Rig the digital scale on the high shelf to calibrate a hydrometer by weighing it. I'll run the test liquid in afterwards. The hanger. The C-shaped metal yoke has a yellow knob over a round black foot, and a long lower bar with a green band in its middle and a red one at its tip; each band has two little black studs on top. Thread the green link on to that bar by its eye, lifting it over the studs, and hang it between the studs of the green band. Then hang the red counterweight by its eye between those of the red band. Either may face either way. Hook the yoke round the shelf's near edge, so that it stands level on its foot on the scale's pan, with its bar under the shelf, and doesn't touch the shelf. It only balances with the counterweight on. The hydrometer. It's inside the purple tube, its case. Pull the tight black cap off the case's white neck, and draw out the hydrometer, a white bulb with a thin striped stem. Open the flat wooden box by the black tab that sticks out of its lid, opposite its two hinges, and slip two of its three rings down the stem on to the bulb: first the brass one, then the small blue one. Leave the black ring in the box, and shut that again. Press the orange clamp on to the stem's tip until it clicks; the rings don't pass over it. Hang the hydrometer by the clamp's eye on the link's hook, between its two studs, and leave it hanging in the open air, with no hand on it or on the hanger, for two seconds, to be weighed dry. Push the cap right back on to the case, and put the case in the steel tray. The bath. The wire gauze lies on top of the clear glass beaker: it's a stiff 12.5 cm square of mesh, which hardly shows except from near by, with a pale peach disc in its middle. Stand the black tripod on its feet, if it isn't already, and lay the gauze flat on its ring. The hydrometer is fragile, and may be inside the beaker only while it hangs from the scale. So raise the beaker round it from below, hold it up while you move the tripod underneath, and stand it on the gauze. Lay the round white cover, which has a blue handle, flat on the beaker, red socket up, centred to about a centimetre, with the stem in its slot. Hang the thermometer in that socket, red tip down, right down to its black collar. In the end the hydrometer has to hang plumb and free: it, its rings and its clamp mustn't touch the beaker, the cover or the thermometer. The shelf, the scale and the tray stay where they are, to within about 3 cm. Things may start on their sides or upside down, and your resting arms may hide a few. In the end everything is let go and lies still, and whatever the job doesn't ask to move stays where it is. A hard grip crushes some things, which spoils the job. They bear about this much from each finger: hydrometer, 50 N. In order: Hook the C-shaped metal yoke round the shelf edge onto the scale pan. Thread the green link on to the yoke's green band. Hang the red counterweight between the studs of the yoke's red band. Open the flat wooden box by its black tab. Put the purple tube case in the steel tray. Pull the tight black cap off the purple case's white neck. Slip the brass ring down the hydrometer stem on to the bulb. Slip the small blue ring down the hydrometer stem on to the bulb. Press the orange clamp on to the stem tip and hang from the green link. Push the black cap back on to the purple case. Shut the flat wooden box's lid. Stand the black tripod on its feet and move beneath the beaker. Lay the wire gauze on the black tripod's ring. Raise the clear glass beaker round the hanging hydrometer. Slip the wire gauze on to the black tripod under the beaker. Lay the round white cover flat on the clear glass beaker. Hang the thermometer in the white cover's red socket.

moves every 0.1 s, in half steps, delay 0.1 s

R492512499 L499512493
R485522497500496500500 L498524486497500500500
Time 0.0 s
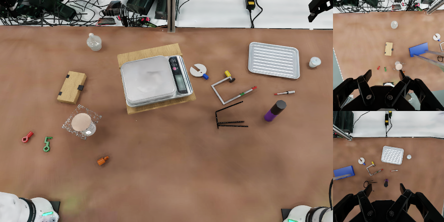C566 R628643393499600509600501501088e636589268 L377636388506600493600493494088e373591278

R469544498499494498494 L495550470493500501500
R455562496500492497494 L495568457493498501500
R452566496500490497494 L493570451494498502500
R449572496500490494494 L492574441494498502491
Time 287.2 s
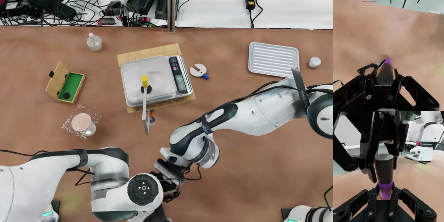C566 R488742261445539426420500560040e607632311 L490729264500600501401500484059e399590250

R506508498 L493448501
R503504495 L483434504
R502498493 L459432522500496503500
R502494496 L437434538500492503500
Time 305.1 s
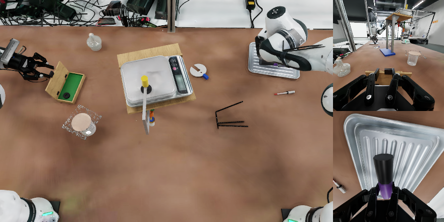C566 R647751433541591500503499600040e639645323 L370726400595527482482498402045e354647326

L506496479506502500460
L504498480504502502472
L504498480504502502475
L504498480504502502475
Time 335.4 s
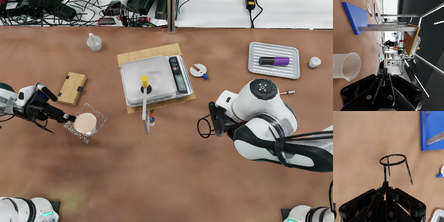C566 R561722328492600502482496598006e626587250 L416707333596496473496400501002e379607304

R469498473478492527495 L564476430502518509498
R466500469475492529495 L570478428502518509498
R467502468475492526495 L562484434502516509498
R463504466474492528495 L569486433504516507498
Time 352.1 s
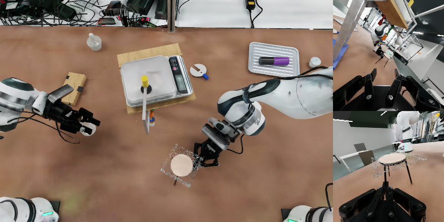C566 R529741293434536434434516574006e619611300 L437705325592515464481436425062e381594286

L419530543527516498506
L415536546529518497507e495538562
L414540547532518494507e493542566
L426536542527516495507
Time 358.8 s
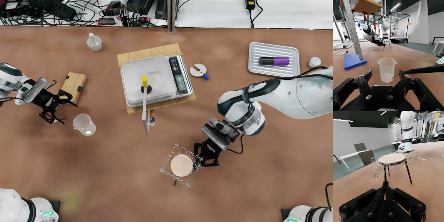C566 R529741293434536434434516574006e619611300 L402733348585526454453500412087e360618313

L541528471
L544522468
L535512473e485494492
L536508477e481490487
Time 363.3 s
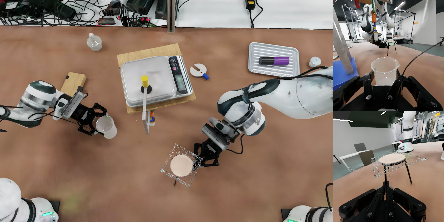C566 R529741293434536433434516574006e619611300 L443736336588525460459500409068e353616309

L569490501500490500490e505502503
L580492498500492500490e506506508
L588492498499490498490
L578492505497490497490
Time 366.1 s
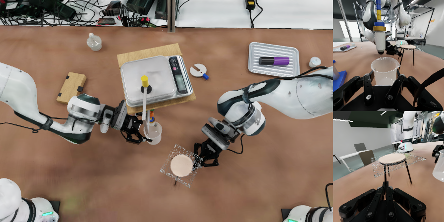C566 R529741293434536434434516574006e619611300 L491735330593527475475498403068e354633321

L512492514502498493490
L510492512499500493490
L509494511500500494490
L509492511
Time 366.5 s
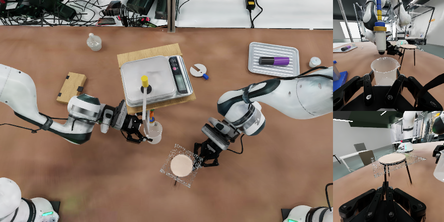C566 R529741293434536434434516574006e619611300 L492735331593526475475499403068e353636322

L510492512
L511492509
L511492509
L509494511
L509494511
L509494511
L509494511
L509494511
L509494511
L508494509
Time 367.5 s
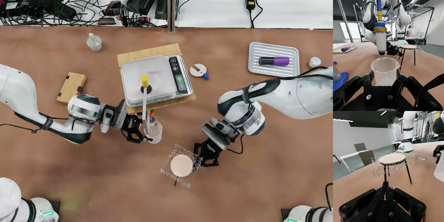C566 R529741293434536434434516574006e619611300 L492734331593526475475500403068e352636322

L507496505
L504498502
hold
hold
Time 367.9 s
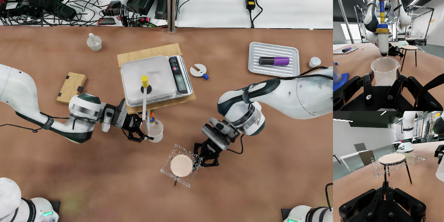C566 R529741293434536434434516574006e619611300 L493734332594525476475500403068e352637322

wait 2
L497498500
L496494501
L493486501e478506495
L488478502e469504492
L487466500
L488456495
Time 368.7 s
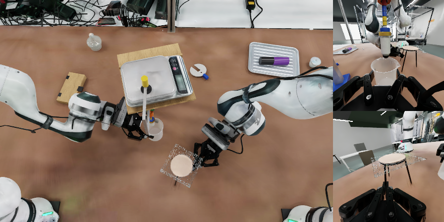C566 R529741293434536434434516574006e619611300 L493732333594525476475500403068e351638322

L488450489
L489446483e469474476
L487444482500502506490e472468474
L487444482501502507490
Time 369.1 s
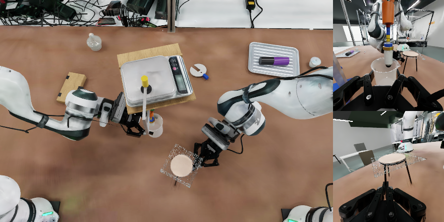C566 R529741293434536434434516574006e619611300 L493724335595523477476500403068e346637320

L487444482500502506490
L486448480501504507490
L486458480501504507490
L485464479501504510490e498444467
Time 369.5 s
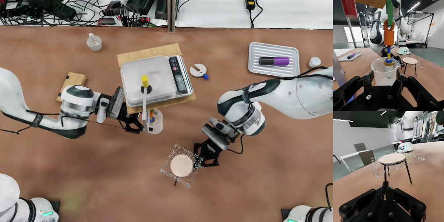C566 R529741293434536434434516574006e619611300 L493713335595521478477500403068e342634317

L485474479501504510490
L486484480501504510490
L486492480501504510490
L487498482501504510490
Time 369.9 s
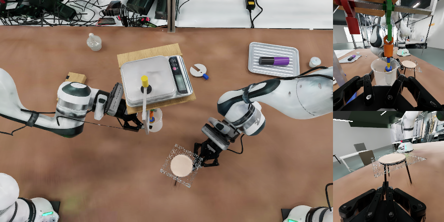C566 R529741293434536434434516574006e619611300 L493707335595521477477500403068e341631314

L489500481501504510490
L490500482502504509490
L489502483502504509490
L489504483501504507490
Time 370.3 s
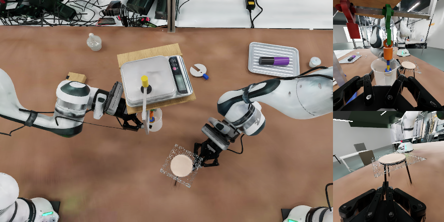C566 R529741293434536434434516574006e619611300 L493705334595522477476501403068e340630313

L489506483499504508490
L489508483499504508490
L489508483499504508490
L489508483501504507490
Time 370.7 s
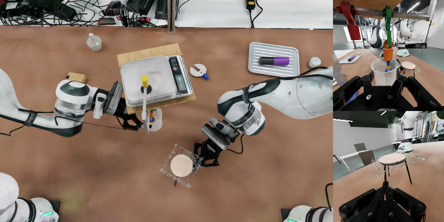C566 R529741293434536434434516574006e619611300 L493705335595522477476500403068e340629313

L489508483501504507490
L490508482501504507490
L490508482501504507490
L490508482501504507490
L489508483501504507490
L490508485501504507490
L490508485501504507490
L492506488501502507490
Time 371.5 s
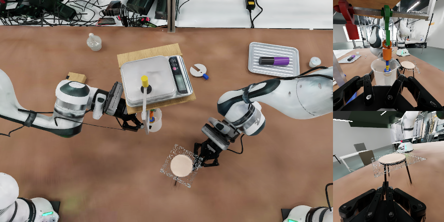C566 R529741293434536434434516574006e619611300 L492705334595523477476500403068e340628313

L492504488
L494504490
L492504491
L494506492
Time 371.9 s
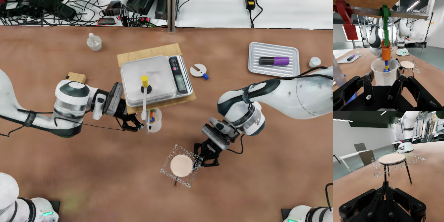C566 R529741293434536434434516574006e619611300 L492705333594523476476501403068e341627312

L492506494
L494506492
L494506492
L494506492
L494506492
L494506492
L495504494
L496502495
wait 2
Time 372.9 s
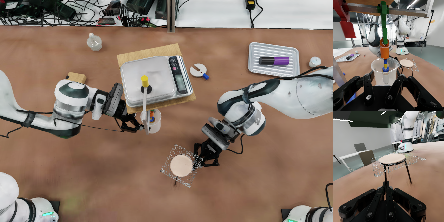C566 R529741293434536434434516574006e619611300 L491706333594526476475500403068e341626312

hold
L502496499
L500496500
hold
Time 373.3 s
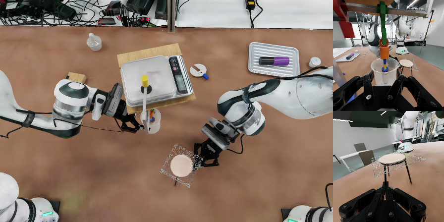C566 R529741293434536434434516574006e619611300 L491706332593526476475500403068e342625311

hold
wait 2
R497500503
R495500507
R490500513
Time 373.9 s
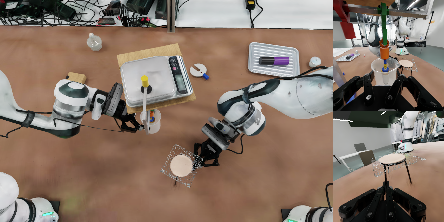C566 R529741293434536434434516574006e619611300 L491706332594526476475500403068e342625311

R486500517498502501495
R478500527
R470500536498504501495
R465502543498506501495
R460504545497508500495
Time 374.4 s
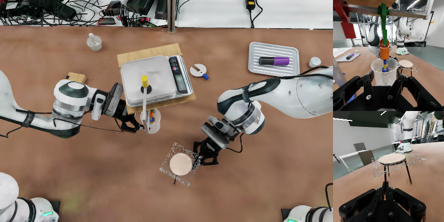C566 R528740295434536434434515574006e619611300 L491706332594526476475499403068e342625311

R457506545494508500495
R455510543494508500495e498534531
R453514543494508500495e496538535
R451516542494508500495
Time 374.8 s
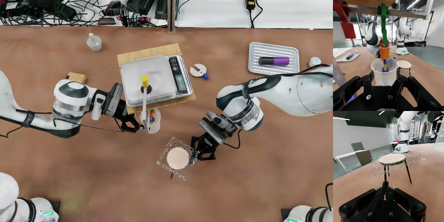C566 R525739300432537437437514576006e619612300 L491706332594526476475500403068e342625311

R450516543493508501495
R451514544491510502495
R451514547491510502495
R451516547493510501495
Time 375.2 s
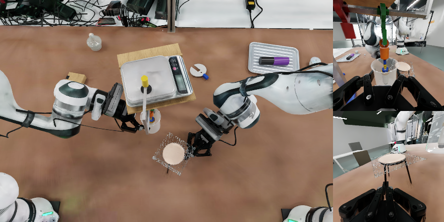C566 R521739305431537439439514578006e618613302 L491706332594526476475500403068e342625311

R450516546493508501495
R450516546493508501495
R447516545493508501495
R447518545493510501495
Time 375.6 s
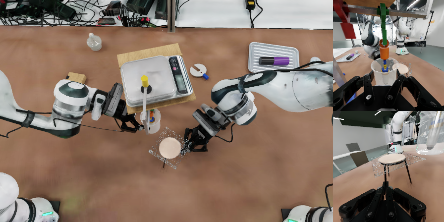C566 R518738310429537441441514580006e618615304 L491706332594526476475500403068e342625311

R447518543493510501495
R447520543493508501495
R447518543493508501495
R447518545494508500495
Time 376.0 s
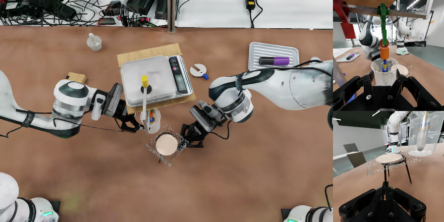C566 R514738314427537443443514581006e617617305 L491706332594526476475500403068e342625311

R448520547494510500495
R448520547494510500495
R448518550493510501495
R443518556493512501495 L508498494
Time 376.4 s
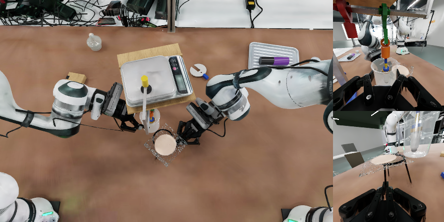C566 R510739317426537444445513582006e616619306 L490706333594526477476500403068e341625311

R440516559492512499495 L509498489
R441516561492514499495 L509498489
R444512558493512501495 L511498488
R447510555493512501495 L510498487
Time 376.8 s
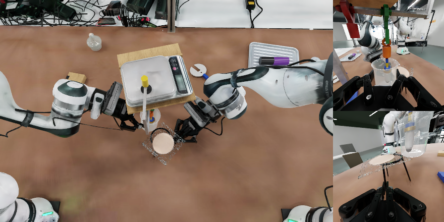C566 R507740320425537445446514583006e615621307 L490706334594526477476501403068e341625311

R449510557493512501495 L510500484
R453510556493512501495 L510500484
R453510556493510501495 L510500481
R456510556493510501495 L510500481
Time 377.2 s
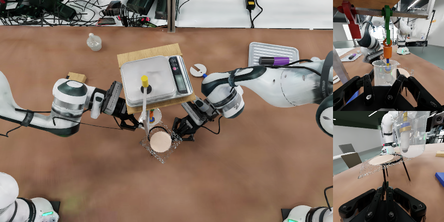C566 R505740322424537446447513584006e614623308 L490706335594526478477501403068e341625311

R457508555493510501495 L510502481
R462508554493510498495 L509502479
R465508551493510498495 L510502478
R468508549493510498495 L509502477
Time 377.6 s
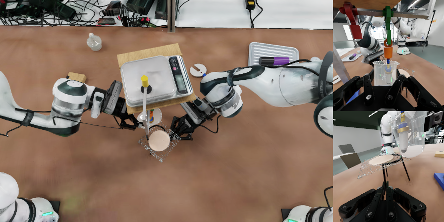C566 R503740323424536446447513584006e614624309 L490706335594526478477501403068e341625311

R469510547494508500495 L509502477
R470510544494508500495 L509502477
R471512543494508500495 L509502477
R471512543494508500495 L509502477
R471512543494508500495 L509504477
R472512545494508500495 L509504477
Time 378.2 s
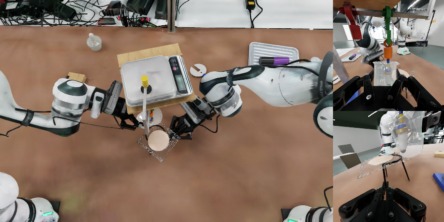C566 R503739324424536446447514584006e613624309 L490706335594525478477501403068e341625311

R472510545494508500495 L507502481
R472510547494510500495 L507502484
R473510549494510500495 L505502485
R473510549494510500495 L504502486
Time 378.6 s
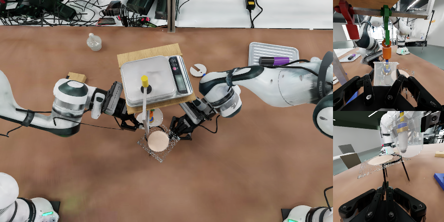C566 R503740323424536446447514584006e613624309 L491706334594526477476501403068e341625311

R473510549494510500495 L504502486
R473510549494510500495 L502502487
R473510549494510500495 L502502490
R474508546496508501494 L502502493
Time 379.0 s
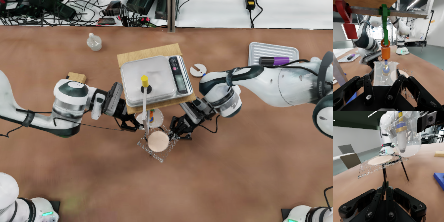C566 R502740324424536446448515584006e613624309 L491706333594526476475501403068e342625311

R475506542496508501494 L502500496
R479504534
R484504521 L498502513
R489504509 L497500524
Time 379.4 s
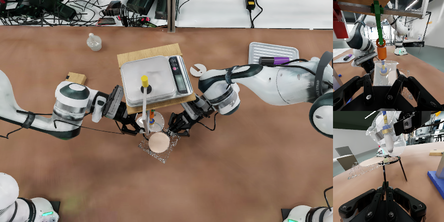C566 R500740328422536449451517586006e613626310 L492706329593525474473500404068e342625311

R493504504 L493498529
R494504502 L493498529
R494504502 L493498529
R494504502 L493498529
R494504502 L493498529
R494504502 L493498529
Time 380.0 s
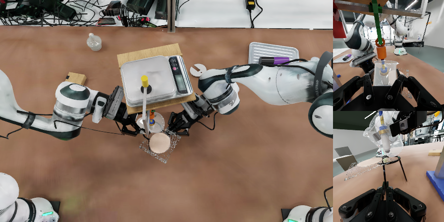C566 R500740329422535449452517586006e613627310 L492706329593525473473500404068e342625311

R494504500 L493498529
R496502498 L493498529
R499502496 L494500524
R502502496 L496500517
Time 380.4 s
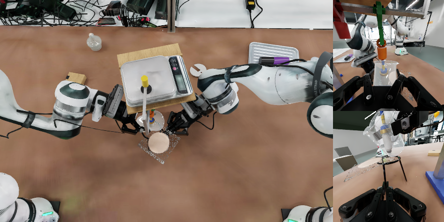C566 R499741330421535449452516586006e612628311 L492706331593525475474500403068e342625311

R502502496 L498502510
R503502495 L498502507
R503502495 L498502507
R503502495 L498502507
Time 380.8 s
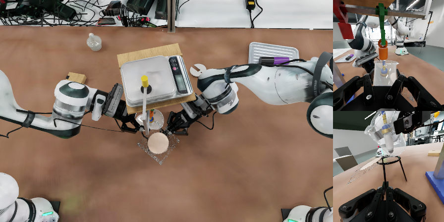C566 R499741330421535449452516586006e612628311 L491706332594525475475500403068e342625311

R503502495 L498502507
R503502495 L498502507
R503502495 L500502506
R503502495 L498500504
R503502495
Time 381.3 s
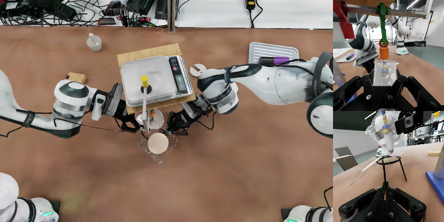C566 R499741330421535449452516586006e612628311 L491706332594526476475500403068e342625311

R503502495
R503502495
R503502495
R502502496
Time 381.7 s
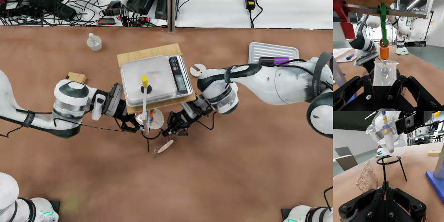C566 R499741330421535449451516586006e612628311 L491706332594526476475500403068e342625311

R503502497
hold
hold
hold
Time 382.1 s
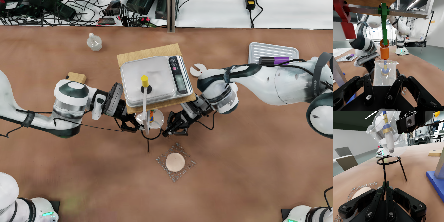C566 R499741330422535449451516586006e612628311 L491706333594526476475500403068e342625311

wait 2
L502500499500502497490
R504502502500498503495 L502500499499502496490
R504500505 L502500499499502493490
R504500507498498507495 L502498499497502490490
R501500510498500507495 L502498499497502487490
R499498514497500508495 L503496497496502483490
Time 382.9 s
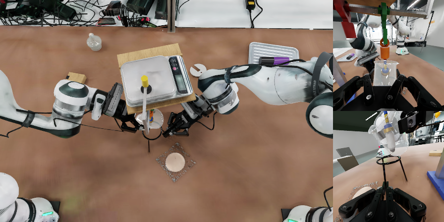C566 R500741329422534448450517585006e612628311 L491706333594526476476500403068e342625311

R497498518497500508495 L504494499496502480490
R497496521498502507495 L504494499497502479490
R495496522500502506495 L504492499499502477490
R494496524 L504492499500502479490e464570520
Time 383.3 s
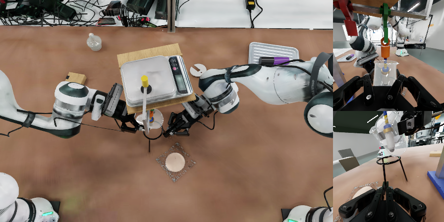C566 R500741329421531447449517585006e612630312 L491706333594522476476498403068e341627312

R492496528 L504492499500502479490e466570519
R492498528 L504492499500502482490
R494498526 L504494499500500484490
R494500524 L503496497501502486490
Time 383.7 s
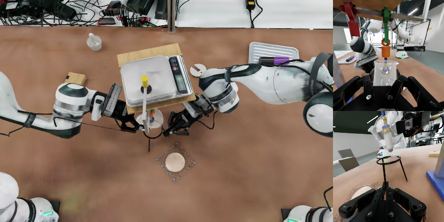C566 R500741330421531447450517585006e612630312 L491706333595517475475498403068e338632314

R494500521 L505498496504502489490
R496500520 L503500495505502490490e482542510
R496502520 L503500495505502490490e482540510
R497500518 L502500496503502492490
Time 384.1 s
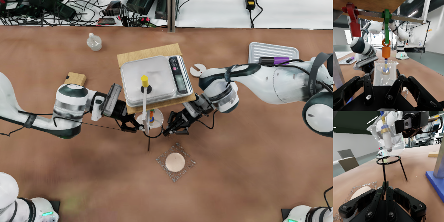C566 R500742331421530447450517585006e612631313 L491706333596515476476498403068e337635314

R497500515 L502500496502502493490
R499500514 L502500496502500493490
R498500513 L502500496502500493490
R499500511 L503502495502502493490
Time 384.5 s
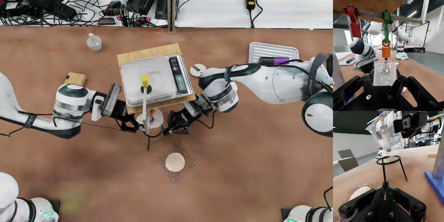C566 R499742332420530447450516585006e612632313 L491705333596514475475498403068e336636314

R499500511 L503500495502502493490
R499500511 L503502495503502495490
R499500511 L503502495503502495490
R499500511 L503502495503502495490
R499500511 L503502495502502493490
R501500510 L503502495502502493490
R500500506 L503502495
L503500497
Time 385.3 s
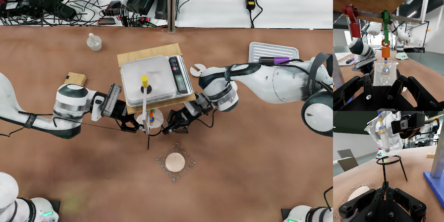C566 R499742333420530448450516585006e612632313 L491705333596513475475499403068e336636315

hold
hold
hold
hold
